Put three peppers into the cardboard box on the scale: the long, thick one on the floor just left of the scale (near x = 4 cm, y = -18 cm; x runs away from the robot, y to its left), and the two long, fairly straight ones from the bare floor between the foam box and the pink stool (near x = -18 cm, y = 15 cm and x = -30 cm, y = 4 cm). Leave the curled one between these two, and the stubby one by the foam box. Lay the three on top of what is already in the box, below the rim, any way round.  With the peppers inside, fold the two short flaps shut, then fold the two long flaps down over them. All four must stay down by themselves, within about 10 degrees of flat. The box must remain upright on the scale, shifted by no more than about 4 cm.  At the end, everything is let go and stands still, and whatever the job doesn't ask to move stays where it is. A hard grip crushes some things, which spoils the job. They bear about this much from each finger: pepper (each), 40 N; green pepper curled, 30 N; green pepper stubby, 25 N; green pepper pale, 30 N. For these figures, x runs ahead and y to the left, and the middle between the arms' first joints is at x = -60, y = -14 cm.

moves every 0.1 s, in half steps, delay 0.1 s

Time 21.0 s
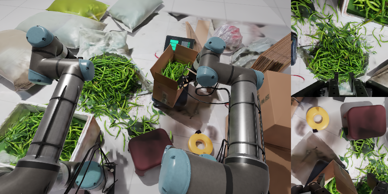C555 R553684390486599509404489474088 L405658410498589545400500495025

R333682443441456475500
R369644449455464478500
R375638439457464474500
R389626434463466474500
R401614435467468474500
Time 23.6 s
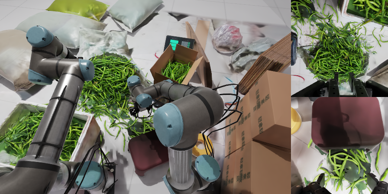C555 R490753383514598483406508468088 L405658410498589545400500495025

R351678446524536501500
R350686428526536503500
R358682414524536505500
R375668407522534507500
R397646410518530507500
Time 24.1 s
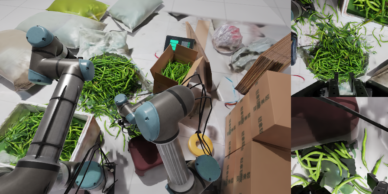C555 R469779375511599493401510486088 L405658410498589545400500495025

R418618419514526507500
R443586437510518507500
R464554458508512504500
R481532475504506504500
R491516487
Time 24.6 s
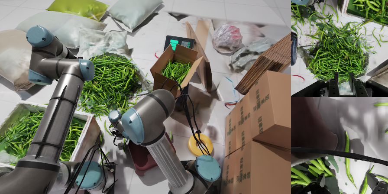C555 R457796364508600499400508499088 L405658410498589545400500495025

R496508494
R498502496
R500500498
hold
hold
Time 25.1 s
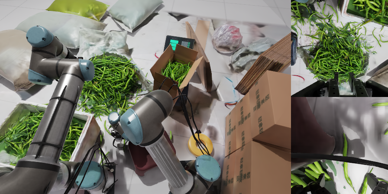C555 R456797363507600500400507500088 L405658410498589545400500495025

hold
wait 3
R500510502500500500460
R498522500500500500460
R498534500500502498460
R496544500
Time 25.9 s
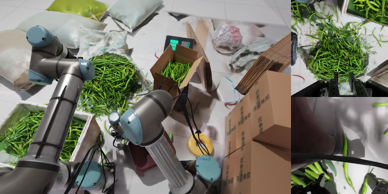C555 R456798363506600500400506500081 L405658410498589545400500495025

R496548498500502498460
R496548498500500500468
R498550498500500500479
R500550498500500500479
R500538498500500500489
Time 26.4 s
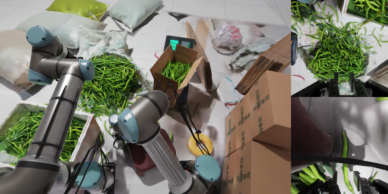C555 R456805363507600500400507501033 L405658410498589545400500495025

R500530498
R500522498
R500516500
R500512500
R500510500500500500483
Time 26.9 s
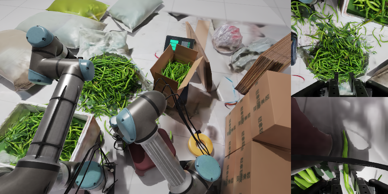C555 R456809362507600500400507501027 L405658410498589545400500495025

R500508500500500500483
R500506500500500500483
hold
R500492500500500500495
R500480500
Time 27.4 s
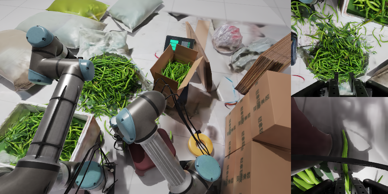C555 R456809362507600500400507501009 L405658410498589545400500495025

R500468500
R500458500
R500452498
R500450498
R500450498
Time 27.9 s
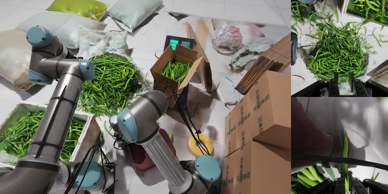C555 R456805363507600500400507501009 L405658410498589545400500495025

R500450498
R500462498
R500474498
R500484498
R500490498
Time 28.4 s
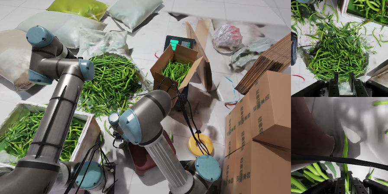C555 R456799363507600500400507501009 L405658410498589545400500495025

R500494498
hold
hold
hold
hold
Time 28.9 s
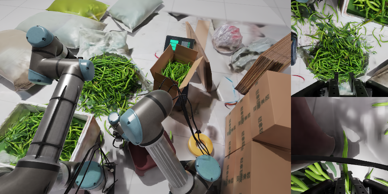C555 R456798362507600500400507501009 L405658410498589545400500495025

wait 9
R499492514
R497468546500506502500
R501430596502512504500
R509380657502520508500
R526324714503528510500
R526348682504524508500
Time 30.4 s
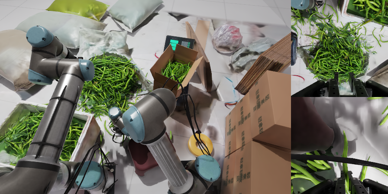C555 R456791372505600500400505505009 L405658410498589545400500495025

R553306711505528510500
R548350655504522508500
R580298689506528508500
R566342642504520506500
R607284674506528508500
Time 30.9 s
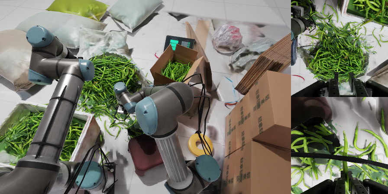C555 R462766401501600501402501519009 L405658410498589545400500495025

R587328631506522506500
R630270651508528508500
R606320612506522506500
R648266622508528508500
R617318589506522506500
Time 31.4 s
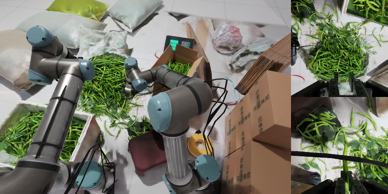C555 R478737423498600504405496531009 L405658410498589545400500495025

R655270591508526508500
R623322563506520506500
R653284556508524506500
R618334537506518504500
R641308528508522504500
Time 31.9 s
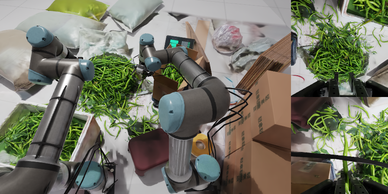C555 R498707435495600508410492542009 L405658410498589545400500495025

R647300514508522504500
R644306504508522504500
R618338496506518504500
R582388494504514504500
R548432495502508502500
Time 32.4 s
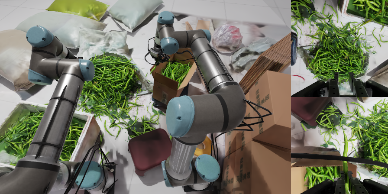C555 R518680438493599512415488552009 L405658410498589545400500495025

R526464495
R512480497
R506490498
R504494498
R502496498
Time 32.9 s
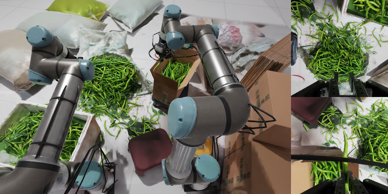C555 R522674437493599512417487554009 L405658410498589545400500495025

hold
hold
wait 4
R511516513498502498500
R542552546492506494500
R587608589485512485500
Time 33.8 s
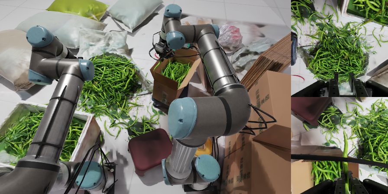C555 R523674438493599513417487554009 L405658410498589545400500495025

R641668630477518479500
R626650613481516481500
R659690625475520477500
R621646591481514483500
R651684594477516481500
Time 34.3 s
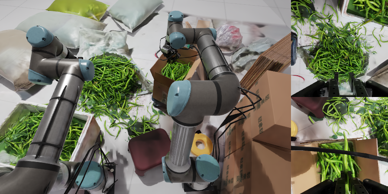C555 R540694453503600503421500561009 L405658410498589545400500495025

R669706591473518479500
R638670570479514483500
R639672560479514483500
R610638542483510487500
R579600528486508491500
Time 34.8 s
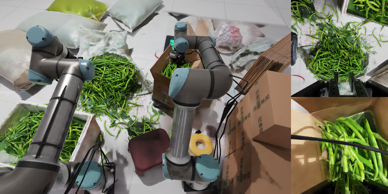C555 R561720465512599491426515566009 L405658410498589545400500495025

R551564517492504494500
R528536510496502498500
R516518505
R508510504
R504504502
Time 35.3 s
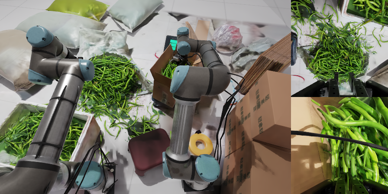C555 R569730468515598486428520567009 L405658410498589545400500495025

R502502502
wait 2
R500508500
R500518500
R500518500
R498520498498500500516
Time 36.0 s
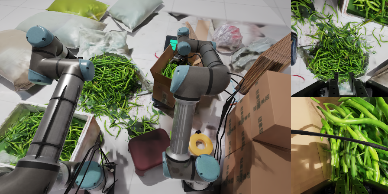C555 R570731468515598486428520567009 L405658410498589545400500495025

R498518498498500500516
R498510498498500500516
R498502498500500500516
R498486498
R498474498
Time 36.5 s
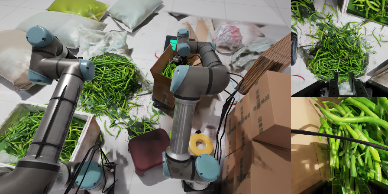C555 R570733468515598486428520567025 L405658410498589545400500495025

R498462498
R498452498
R498448498
R498448498
R498458498
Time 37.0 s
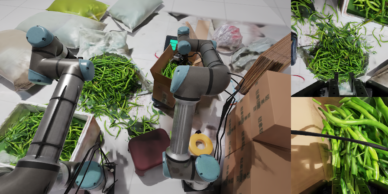C555 R570729468515598486428520567025 L405658410498589545400500495025

R498470500
R498480500
R498488500
R498490498
R498492498
